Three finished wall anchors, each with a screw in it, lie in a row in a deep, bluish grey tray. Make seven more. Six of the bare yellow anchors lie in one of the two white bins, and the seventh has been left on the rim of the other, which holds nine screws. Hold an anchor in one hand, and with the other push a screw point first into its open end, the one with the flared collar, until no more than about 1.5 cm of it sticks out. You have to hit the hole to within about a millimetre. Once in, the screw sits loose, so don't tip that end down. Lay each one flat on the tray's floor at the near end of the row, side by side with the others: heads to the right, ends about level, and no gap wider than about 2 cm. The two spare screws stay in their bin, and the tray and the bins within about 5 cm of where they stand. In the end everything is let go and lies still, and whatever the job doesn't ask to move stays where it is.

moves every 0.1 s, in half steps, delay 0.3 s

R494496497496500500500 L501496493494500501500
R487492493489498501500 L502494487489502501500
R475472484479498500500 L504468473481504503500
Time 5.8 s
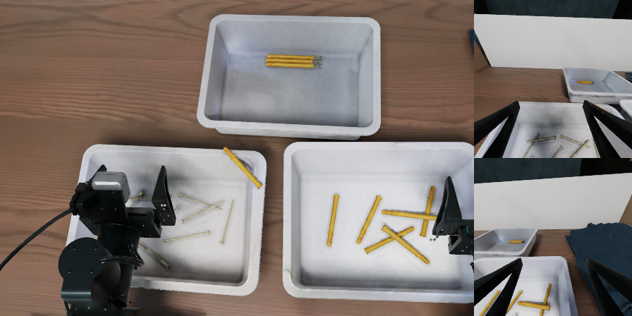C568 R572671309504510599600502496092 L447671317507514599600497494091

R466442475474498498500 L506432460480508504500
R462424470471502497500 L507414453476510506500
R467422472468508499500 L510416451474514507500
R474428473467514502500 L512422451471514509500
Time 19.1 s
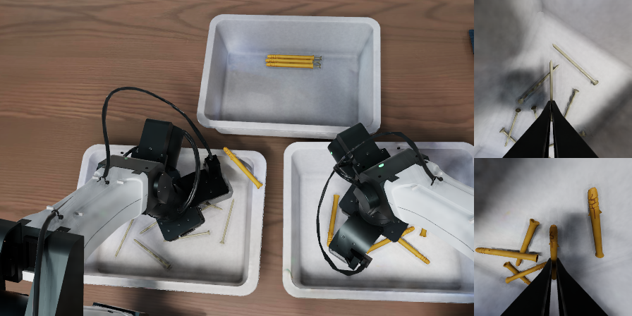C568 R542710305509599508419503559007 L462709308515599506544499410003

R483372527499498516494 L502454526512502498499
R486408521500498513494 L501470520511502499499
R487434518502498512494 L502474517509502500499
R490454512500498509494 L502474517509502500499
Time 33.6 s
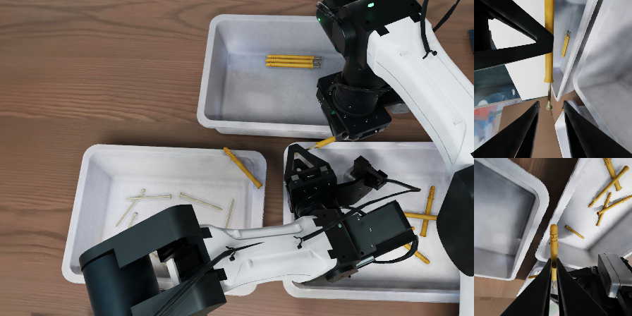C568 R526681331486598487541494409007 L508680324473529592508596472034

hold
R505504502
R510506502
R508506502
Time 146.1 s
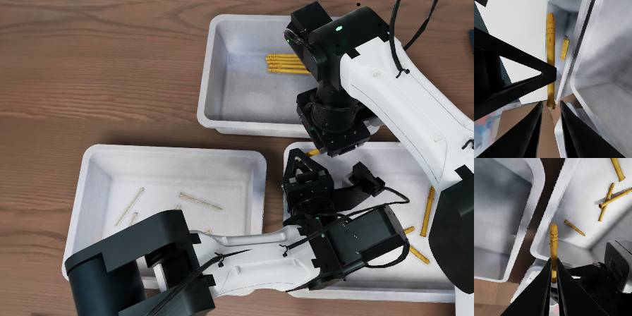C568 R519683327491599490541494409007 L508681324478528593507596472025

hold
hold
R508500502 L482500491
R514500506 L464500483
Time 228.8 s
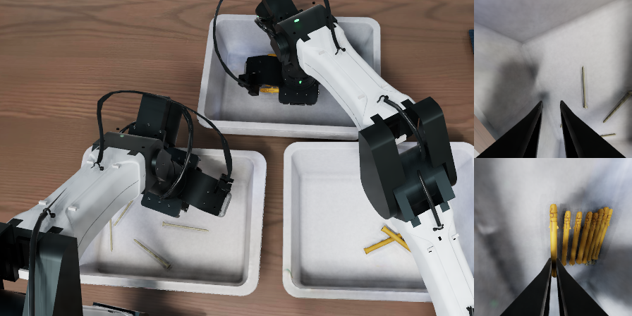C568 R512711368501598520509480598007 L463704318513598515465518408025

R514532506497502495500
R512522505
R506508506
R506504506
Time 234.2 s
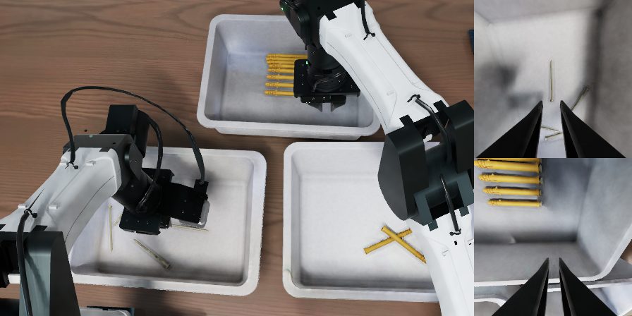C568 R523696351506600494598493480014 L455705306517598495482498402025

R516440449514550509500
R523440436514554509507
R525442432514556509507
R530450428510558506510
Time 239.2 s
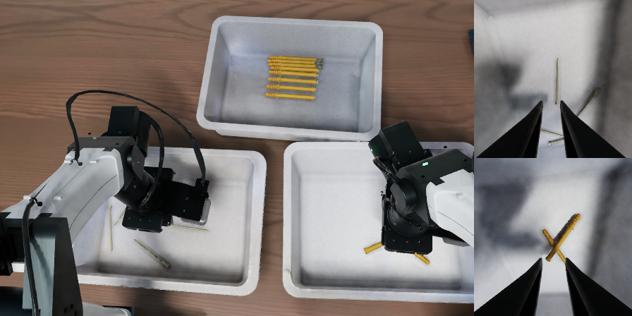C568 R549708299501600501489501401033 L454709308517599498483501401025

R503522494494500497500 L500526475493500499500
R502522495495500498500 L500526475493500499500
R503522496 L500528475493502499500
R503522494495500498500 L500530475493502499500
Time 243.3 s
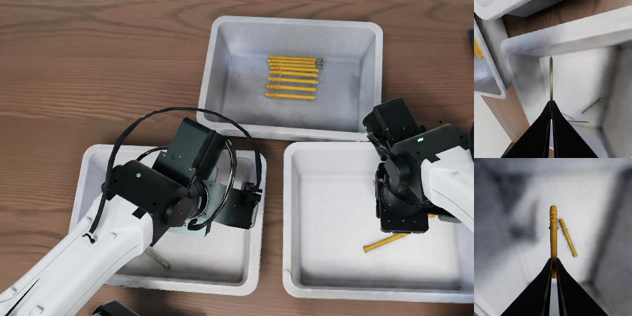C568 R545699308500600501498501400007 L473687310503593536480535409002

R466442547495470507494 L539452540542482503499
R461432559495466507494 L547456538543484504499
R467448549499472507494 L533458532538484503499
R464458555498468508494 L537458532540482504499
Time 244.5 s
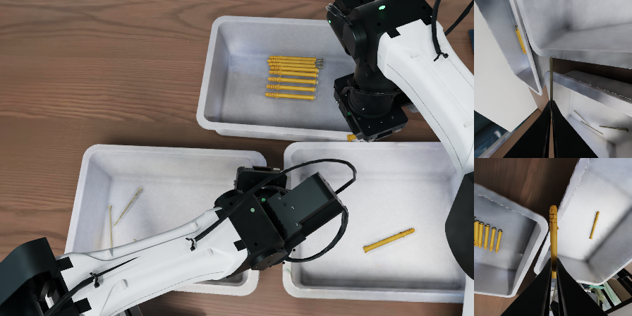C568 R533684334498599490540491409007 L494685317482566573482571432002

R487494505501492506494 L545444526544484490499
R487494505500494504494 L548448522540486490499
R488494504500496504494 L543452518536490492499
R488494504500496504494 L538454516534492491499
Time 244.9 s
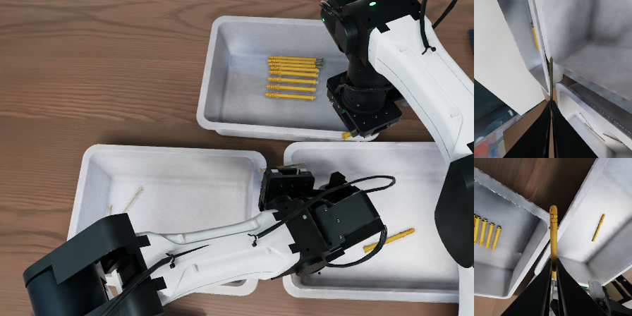C568 R532685334498599489544491410007 L500684321474551582485582445002

R489498501 L532454513528494492499
R493500499 L533456512528494492499
R495500498 L535456511526494493499
L538460512528494492499
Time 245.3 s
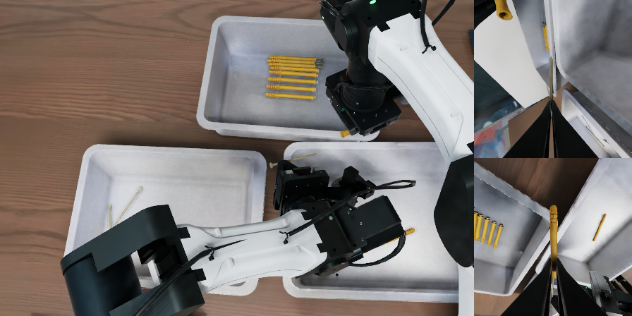C568 R531684335497599490545492411007 L504683322471543586487587452002

L534460509524496490499
L529460507519498490499
L523460506518500491499
L523462506517500493499
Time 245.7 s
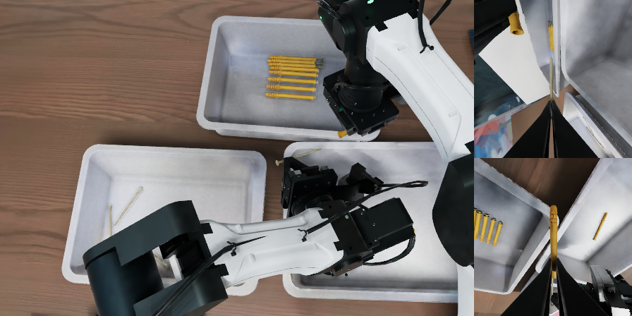C568 R530684335496599489546492411007 L506683323468538587488590457002

L521462505515502494499
L522464504515502494499
L518470504512500496499
L514476504509500495499
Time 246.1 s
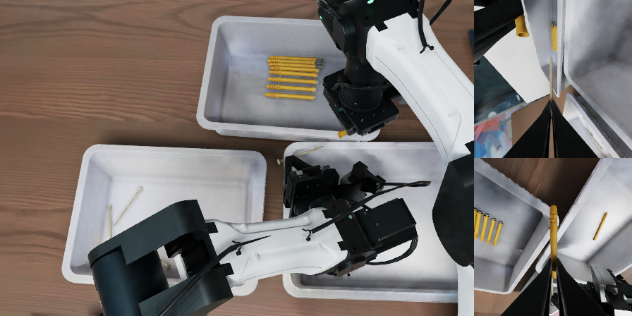C568 R530684335496599489546492411007 L507681323468536588489591459002

L505488502
hold
hold
hold
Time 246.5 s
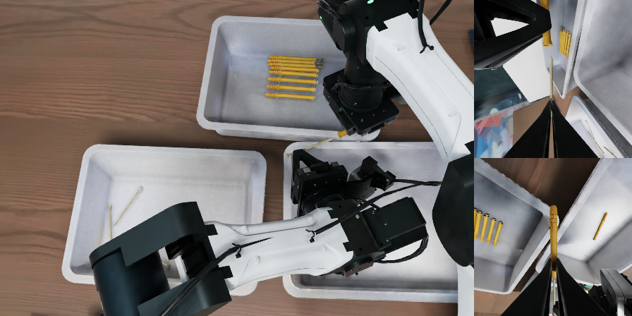C568 R530684335496599489546492411007 L509677324470532590492593464002

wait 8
R497500499500496500506
R494500497500494500500
R489500497500490500500
R489500497500488500500
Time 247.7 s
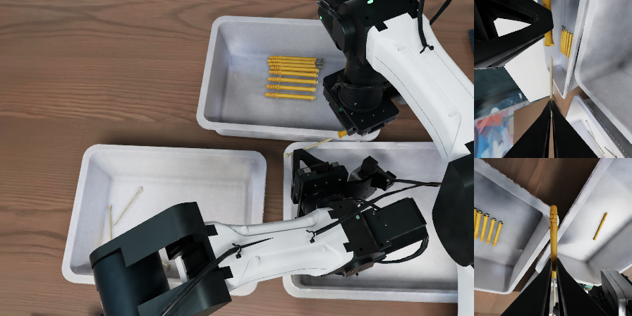C568 R530684334496599489546492411007 L509677324470531590492593465002

R489500497501488502500
R489500497500488504500
R489500497499488507500
R488500495498490510500
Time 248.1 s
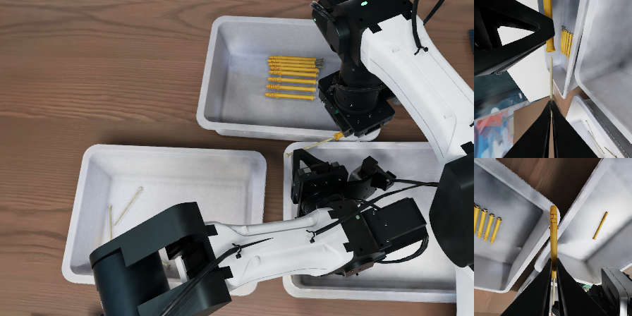C568 R528684334496599489549492413007 L509677324470531590492593465002

R489500497498492508500
R492500498498494505500
R495500498498496505500
R495500498
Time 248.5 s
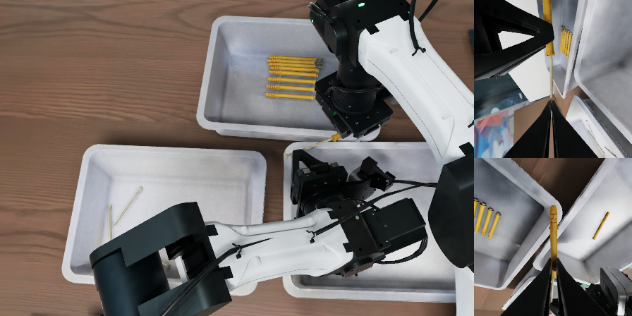C568 R528684333495599488553493415007 L509677324470531590491593464002

R495500498
R495498498
R495500498
R495500498
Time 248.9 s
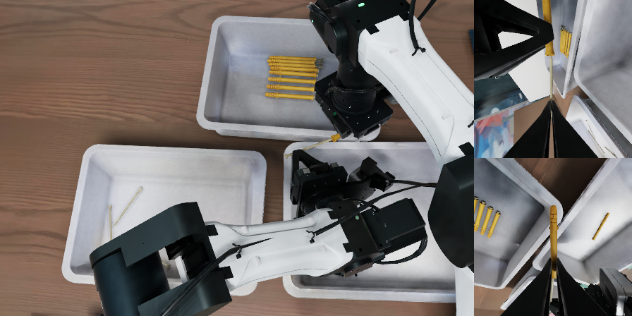C568 R527684333495599488554493416007 L509678324469532590491593464002

R495498498
R495498498
R496498500
R496498500
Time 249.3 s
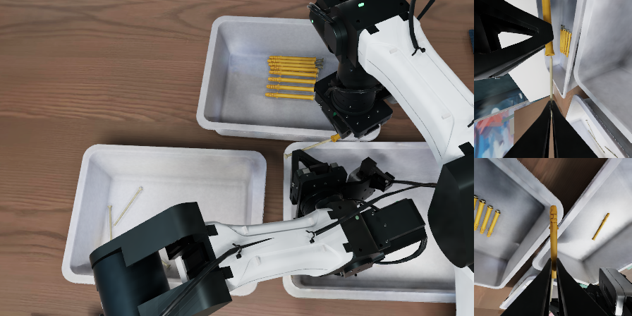C568 R527684333495599488555493416007 L509678324469532590491593464002

R496498500
hold
hold
hold
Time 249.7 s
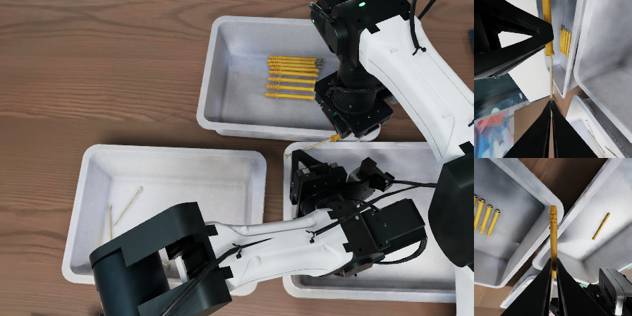C568 R527684333494599488555493416007 L509678324469532590491593464002

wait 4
R502500499501504497500
R505500502502508495500
R505500502502510492500
R505502502505512488500
R507502501505512484500
R507502501508512480500
R502502499506506486500
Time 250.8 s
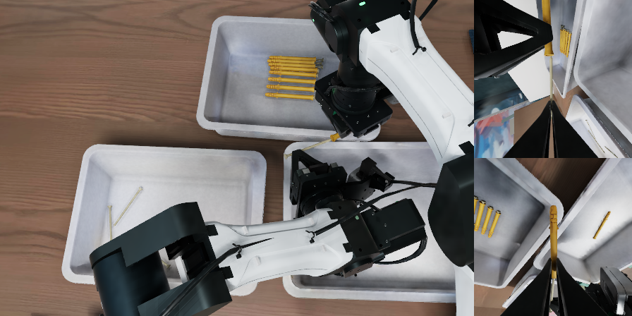C568 R527684333494599488552493415007 L509678324469532590491593464002

R499500498503498494500
R499500498503496496500
hold
hold
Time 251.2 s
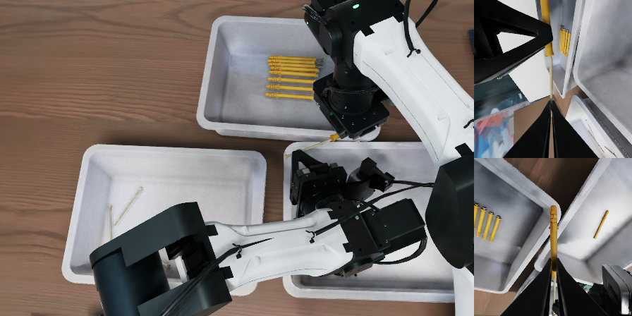C568 R527684333498599489548492413007 L509678324469532590491593464002

hold
R502500499503498494500
R507500501504500491500
R507500501505498488500
R507500501505496488500
R507500501506494486500
R507500501506492486500
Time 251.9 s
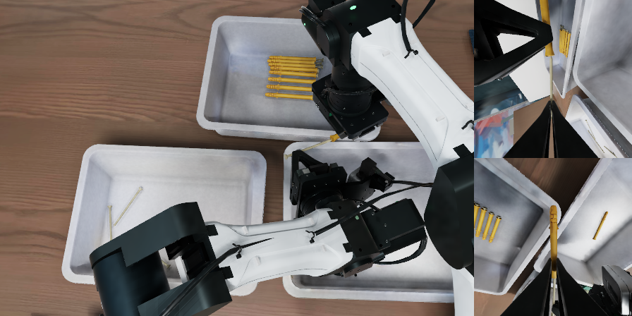C568 R527684333500600490549491413007 L509678324469532590491593464002

R509500504506494490500
R514500506503496494500 L501496502
R514500506503498494500 L501496502
R516500505503498494500 L501496502
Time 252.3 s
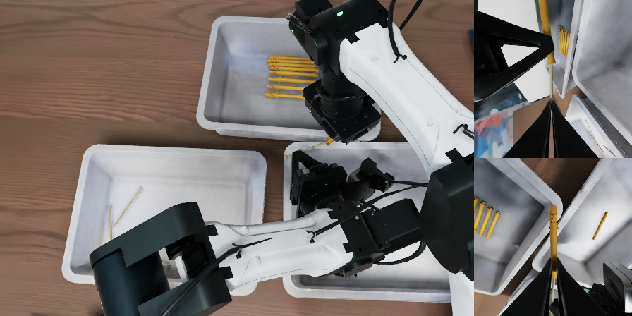C568 R525684332503600491553491416007 L509678324470533589491593463002

R517500507503498494500 L501496502
R517500507503500494500 L501496502
R517500507503500494500 L501496502
R517500507503500494500 L501496502
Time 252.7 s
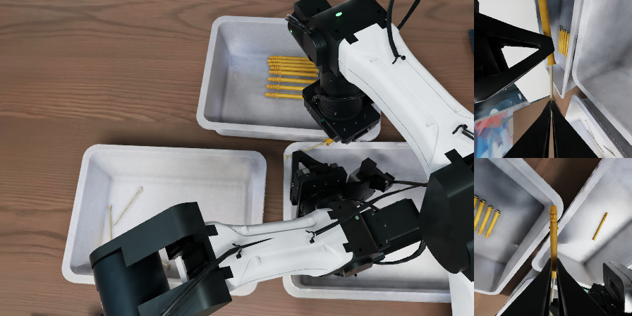C568 R525684332503600491554491416007 L509678324470533589491593463002

R516500505503500494500 L501496502
R515500503503500494500 L501496502
R515500503502502495500 L501496502
R515500503502502495500 L501496502
R513500502502502495500 L499496503
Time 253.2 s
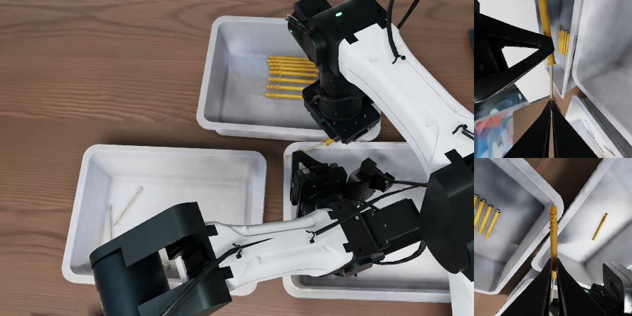C568 R525684332503600491555491417007 L509678324470533589491593463002

R510500502
R509500500
R507500501
R506500499
R504500500 L498498501
hold
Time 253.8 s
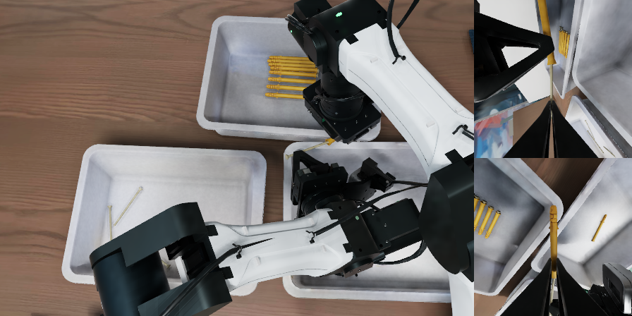C568 R526684332504600492555491417007 L509678324470533590491593463002

hold
R495500498
R495500498
R495500498
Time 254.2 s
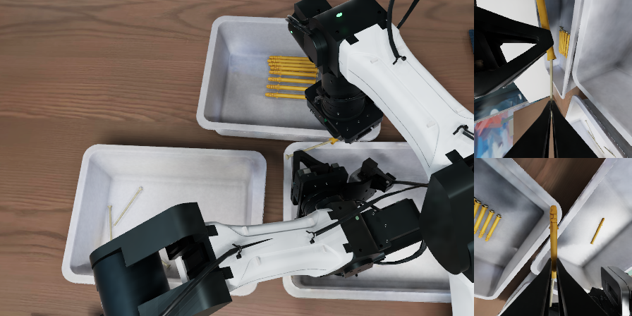C568 R527684333507600493555490417007 L509678324470533590491593463002

R495500498
R495500498
R495500498
R495500498
R495500498
R495502498497504506500
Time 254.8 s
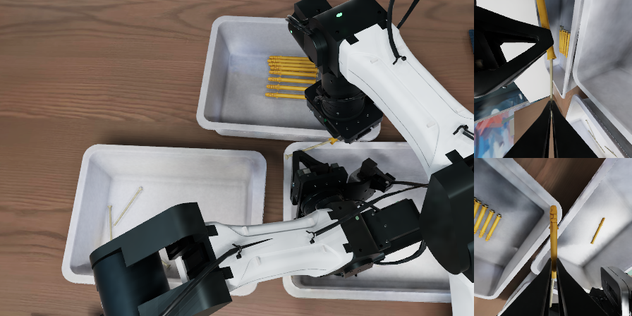C568 R527684333506600493554491417007 L509678324470532590490593464002

R494502497492506511500
R490502494488510515500
R487502493485512519500
R487504493485512519500
R485504492485512519500
R476502488489508513500
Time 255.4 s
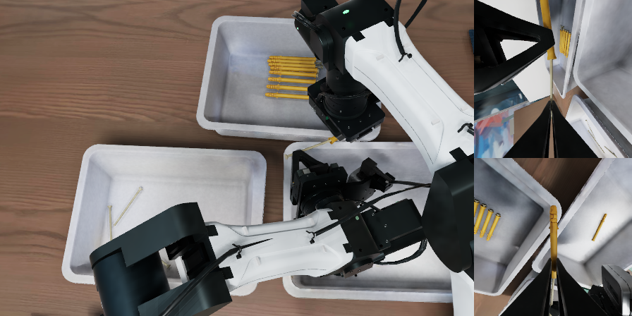C568 R526684332500599490551491414007 L509678324470532590491593464002

R467500486490504507500
R455496479493502504500
R440492473
R434492469 L499504498
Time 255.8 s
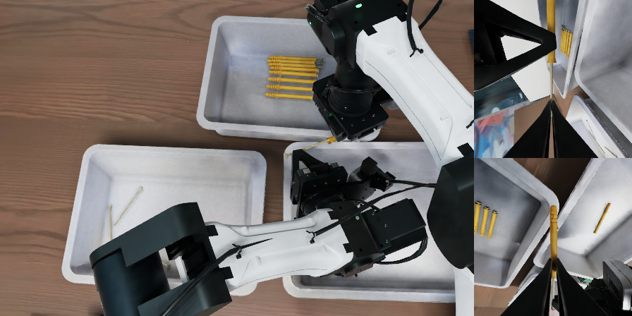C568 R525684332492599486546491412007 L509677324469531590491593465002

R437492470
R457496482
R473498487
R483502493
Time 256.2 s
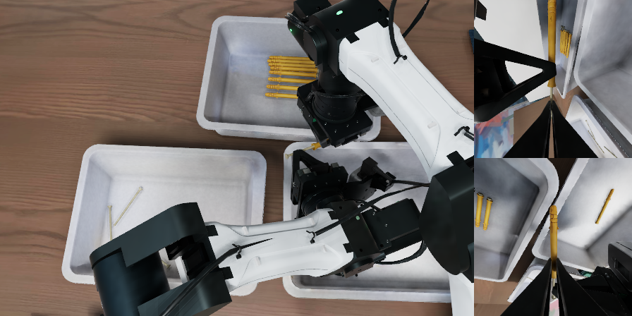C568 R518682328491598485546491412007 L509678324470532590491593464002

R486502494
R486502494
R486502496 L500500500498500501533
R486502496 L500500500498500501533
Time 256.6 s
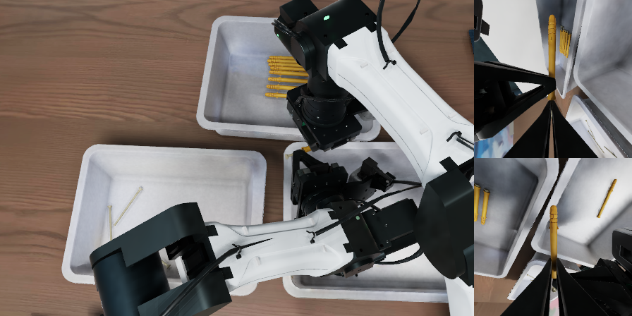C568 R516681327491598485545491411007 L509678324470532590491593464002

R487502498 L500502500498500501520
R485508490
R485508490
R486508491
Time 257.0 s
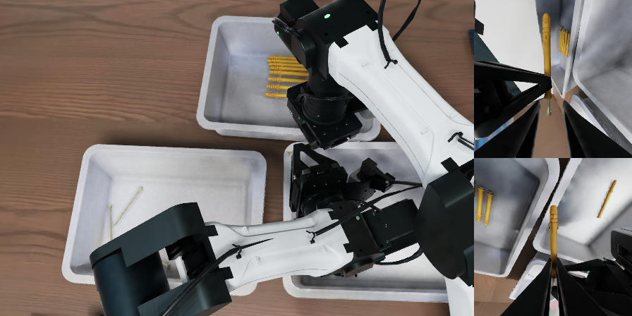C568 R516680328491599486545492411007 L509678323470532590491593463034

R486508491
R486508491
R499510494
R510510497
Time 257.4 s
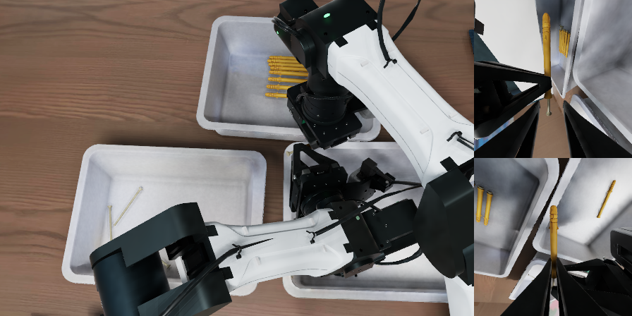C568 R516680328491599486545491411007 L509678323470532590491593463034

R517512498
R517512498
R521510500
R522508502
R526508502
R529508503 L499504498
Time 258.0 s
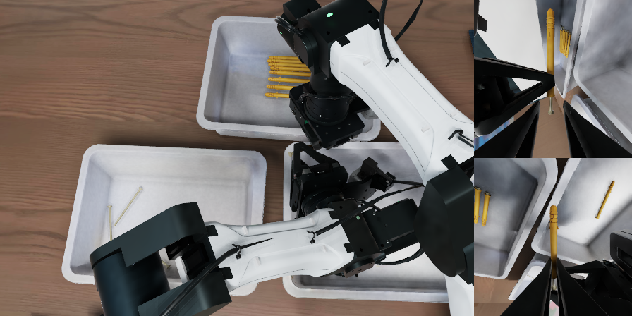C568 R517681327491598484545490411007 L509677324470532590491593464034

R530506505 L499506498
R526502507 L499506498
R523500508 L499508498
R521498509 L499508498
